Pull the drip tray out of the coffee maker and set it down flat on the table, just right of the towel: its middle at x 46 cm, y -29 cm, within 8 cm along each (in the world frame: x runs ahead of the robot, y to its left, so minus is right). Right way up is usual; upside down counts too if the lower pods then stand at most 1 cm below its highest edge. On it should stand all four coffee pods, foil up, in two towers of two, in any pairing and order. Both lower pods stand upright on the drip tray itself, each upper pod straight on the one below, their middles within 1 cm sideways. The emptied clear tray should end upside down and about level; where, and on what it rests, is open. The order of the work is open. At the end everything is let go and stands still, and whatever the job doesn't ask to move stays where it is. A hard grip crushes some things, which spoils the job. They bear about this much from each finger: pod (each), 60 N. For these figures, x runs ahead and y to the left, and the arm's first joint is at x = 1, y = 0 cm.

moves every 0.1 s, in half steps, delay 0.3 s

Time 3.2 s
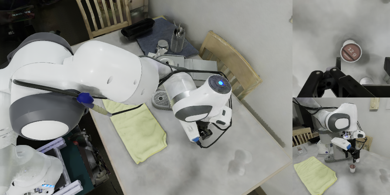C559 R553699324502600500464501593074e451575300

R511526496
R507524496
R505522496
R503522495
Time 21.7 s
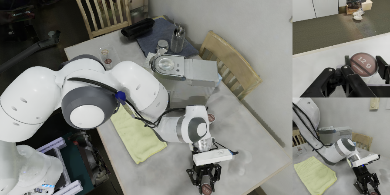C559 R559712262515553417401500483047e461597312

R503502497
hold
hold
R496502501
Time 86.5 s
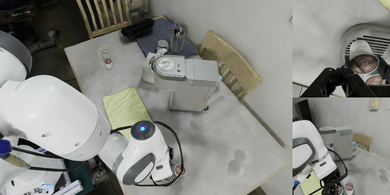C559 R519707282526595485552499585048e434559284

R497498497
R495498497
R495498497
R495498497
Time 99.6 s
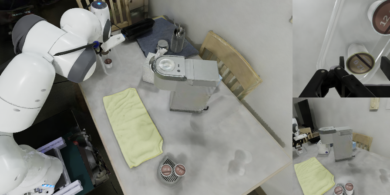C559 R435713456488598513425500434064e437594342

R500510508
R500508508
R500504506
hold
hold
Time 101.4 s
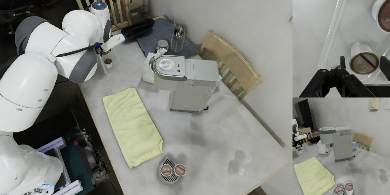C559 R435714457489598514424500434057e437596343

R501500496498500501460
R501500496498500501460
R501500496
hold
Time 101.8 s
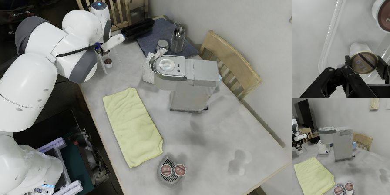C559 R435714457489598514425500434046e437596343

hold
hold
hold
hold
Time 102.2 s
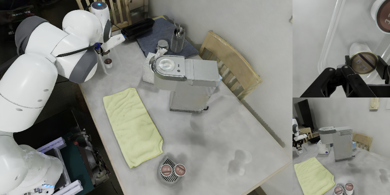C559 R435714457488598513424500434046e437596343

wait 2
R503476497
R506454494
R508426491
R509404489
R507394483
R507392475
R512404457500502500490
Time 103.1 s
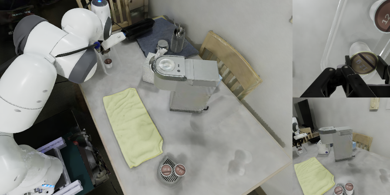C559 R436709457489599512424499435046e437594341

R517416440500506500490
R524440422500516500490
R530460407502524499490
R534478398502530499490
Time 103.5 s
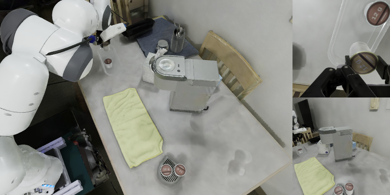C559 R439693454489599513422499437046e436585335

R534486398504534499490
R532490398504534499490
R532488400505536496490
R531486403505536496490
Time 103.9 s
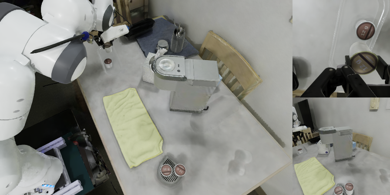C559 R445689444490599512416498446046e436577328

R531484403505536496490
R533484404505536496490
R535484403506536494490
R536484405506534494490
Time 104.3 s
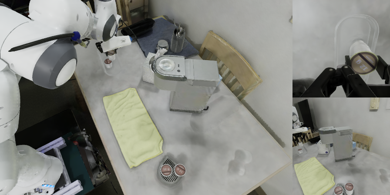C559 R451689430491599513408497461046e434569319

R536482405506534494490
R536482407505536494490
R537482409505536494490
R538480411506536492490
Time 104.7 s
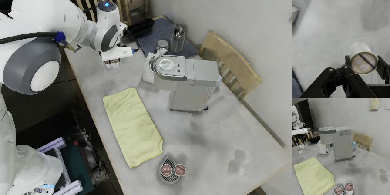C559 R457689416493599514403497477046e429562312

R540480411506536492490
R540482411506534492490
R541482410504534493490
R544482411503534491490
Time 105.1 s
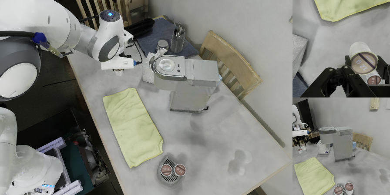C559 R463689402496599515400496495046e424557306

R546480413505534490490
R549480414505534490490
R550482411503534491490
R552482411503532489490
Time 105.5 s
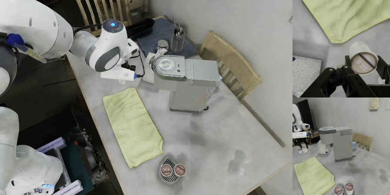C559 R469689389498599515401496513046e418554302

R555482412503532489490
R555482412503534489490
R553482415503534491490
R553482415503534491490
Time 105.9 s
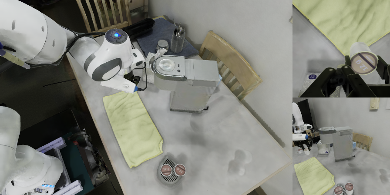C559 R475688376501599515405496530046e413552299

R556482416503534491490
R556482416503534491490
R556482416501536491490
R556484418501536491490
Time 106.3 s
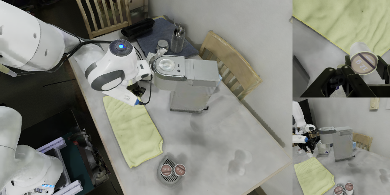C559 R483688363504599514411497545046e410550297

R555484418501534489490
R556484418501534489490
R556484418501534491490
R558484417501534491490
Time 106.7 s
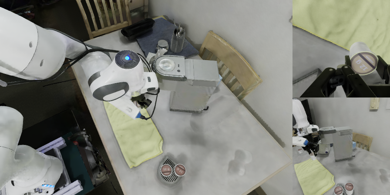C559 R490688350506599513420497560046e408550295

R560486417500534492490
R560486417500534492490
R561486419499534490490
R566486421499534490490
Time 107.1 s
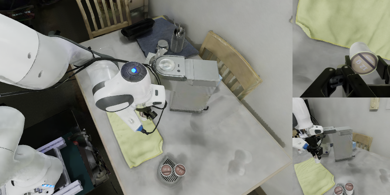C559 R497687337509599512432497573046e409550293

R568486423500532492490
R571488424500532492490
R573490425500532494490
R575494425500532494490
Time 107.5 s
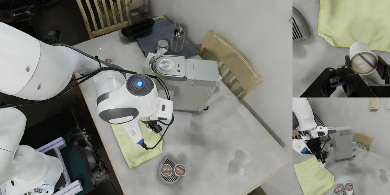C559 R504687324512599509446498584046e410550291

R576496427501532496490
R575498425501532496490
R575498425501532496490
R575498425501532496490
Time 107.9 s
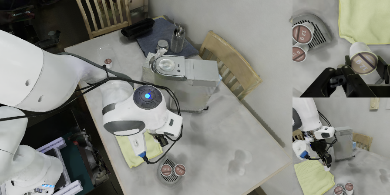C559 R513685310515599506464500593046e413550288

R575498423499532498490
R575498423499532498490
R570498428499530498490
R557500447499522498490
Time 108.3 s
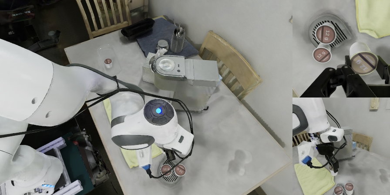C559 R520685299516599504478500598046e417551286

R550504458499520498490
R543508464500518500490
R542508466500518500490
R534506475499512498490
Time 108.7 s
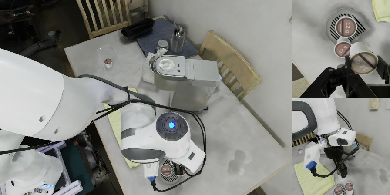C559 R527685288517599501493500600046e421553283

R530512482498506499490
R524516489
R522520491
R523520493
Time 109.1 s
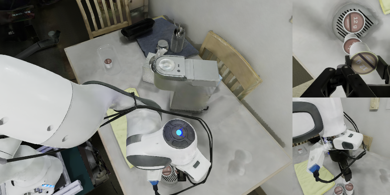C559 R530686284517599500502499600046e425554281

R525518492
R525518494
R526518496
R525514499500500494490
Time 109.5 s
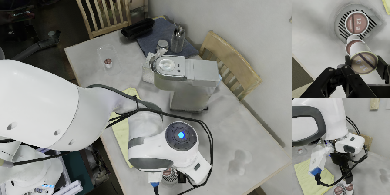C559 R530688283515599500502500600046e427555281

R525508499500500494490
R525504499500498494490
R525500499500498494490
R525500499498498494490
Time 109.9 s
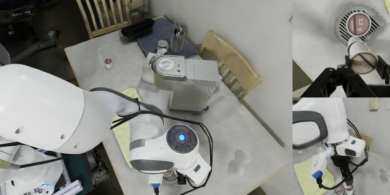C559 R531691282515599500503500600046e428556280

R523500499498498494490
R518502499
R513502500
R506502500
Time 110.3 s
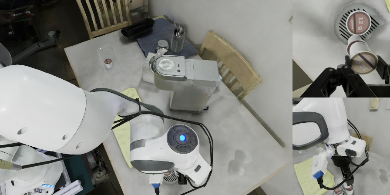C559 R532691282515599500503500600046e429556280

hold
hold
hold
hold
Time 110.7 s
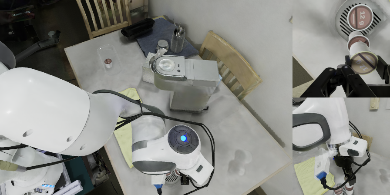C559 R534691282517599500502500600046e430557280

R499506502
R499510502
R500514500
R500518500
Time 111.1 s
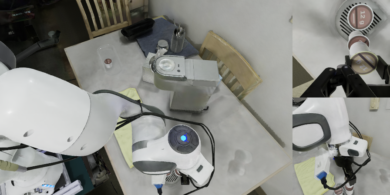C559 R534691282517599499502500600046e431557280

R500518500
R500518500
R500516500
R500510500
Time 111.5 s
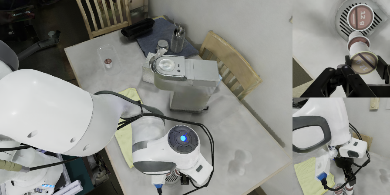C559 R534693282517599499502501600046e431557280

R500506500
hold
hold
hold
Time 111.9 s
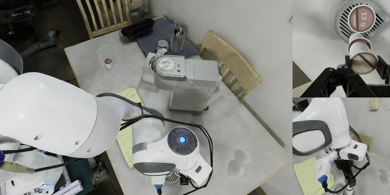C559 R534695282517599499502500600046e433558280

R500500500500500500528
R499498498500500500528
R499498498502500499528
R498498501502500499521
R494476500500500500512
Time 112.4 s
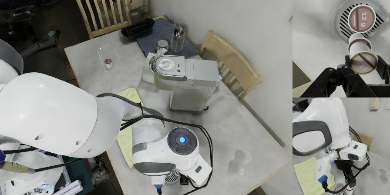C559 R534695282517599499502500600050e433558280

R488454502
R466438506501498502500
R443426511500494506500
R412444521500488513500
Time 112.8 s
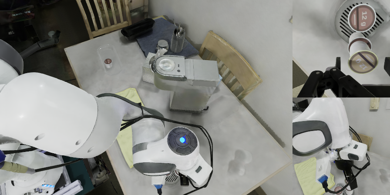C559 R534694282518598499502501600074e432558280

R389466528498480515500
R376490532497476518500
R370506533498474520500
R372512533500476519500
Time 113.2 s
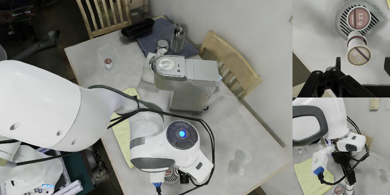C559 R531687283516599498500502600074e426555281

R374512532499476517500
R375510530499476517500
R377508529497474518500
R377506529497474518500
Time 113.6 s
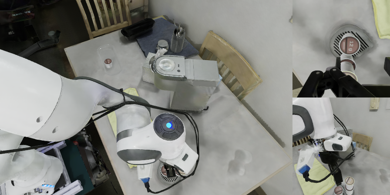C559 R517689287508600498489503599074e419552284

R377506529497474518500
R379506529498476515500
R379508529498476515500
R379508527498476515500
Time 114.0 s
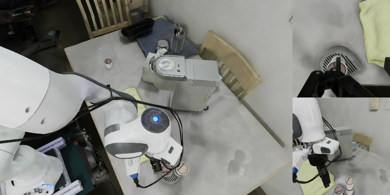C559 R503693292501600496477504597074e414550286

R380506526497476518500
R382508526497474518500
R384512525497474518500
R388514524497474518500
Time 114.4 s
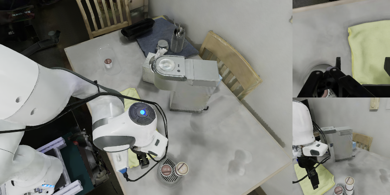C559 R488696296494600494467503594074e409549287

R396522521498476515500
R404530521498480513500
R417540517500486508500
R432550517502490506500
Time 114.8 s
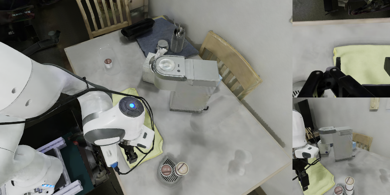C559 R473701301485598490454502589074e406549289

R448562514
R460572514
R468576512
R471580513
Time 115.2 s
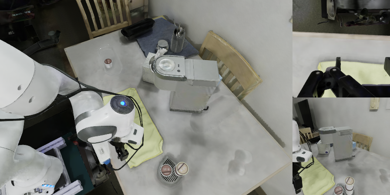C559 R464706304483598489449501586074e408549290

R478568511
R486554509
R499538509
R509524510
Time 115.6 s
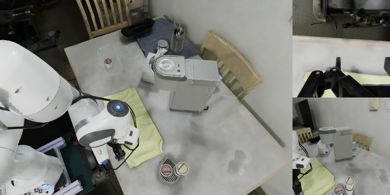C559 R460716305483598489448501585074e418552290

R517512514
R521506514
R523502514
R523500514
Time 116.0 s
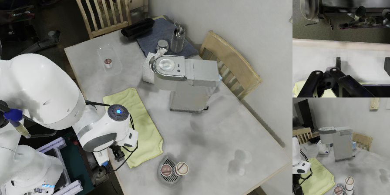C559 R459722306482598490449499586074e427555290

R522498512
R522498510
R522498510
R522496510
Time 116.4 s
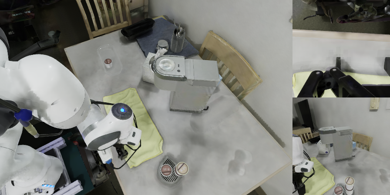C559 R464723309483598491449499586074e430557290

R515496508
R513496509
R511496507
R511496507
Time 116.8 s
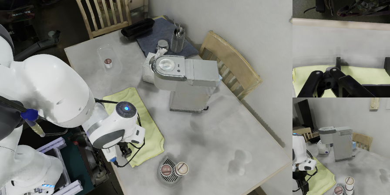C559 R467723310483598491449499586074e431558290

R508496506
R506496506
R506496506
R502496506
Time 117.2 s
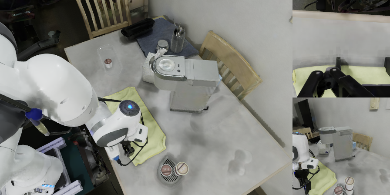C559 R470723312484598491448500586074e432558290

R499496504
R496496501
R494496500
R494496500
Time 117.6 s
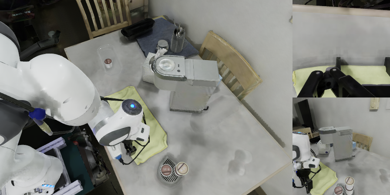C559 R472723312484598491448500586074e433559291

R494494500
R494494502
R496496501
R497496503
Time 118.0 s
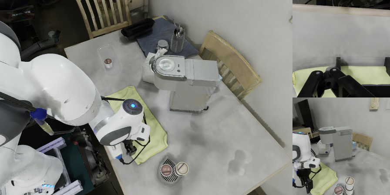C559 R472723312483598490448500586074e433559291

R497496503
R499496502
R498496501
hold
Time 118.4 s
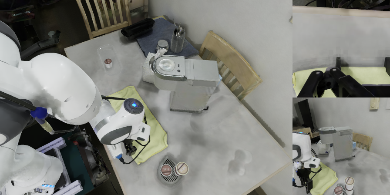C559 R471723312482598489449500586074e433559291

R499496498
R499496498
R499496498
R499498498
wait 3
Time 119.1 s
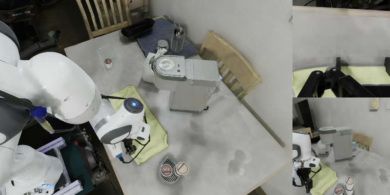C559 R471723313482598490449500586074e433559291

R497478497
R495456497
R494428495
R493410492
R497398490
R499396490
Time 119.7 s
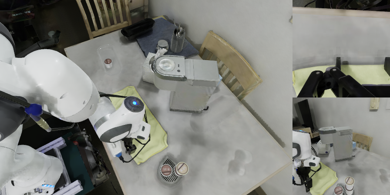C559 R471719314481598490450499586074e428556291

R514402498504498486500
R528410504509498476500
R546424513517498466500
R556436520521498460500
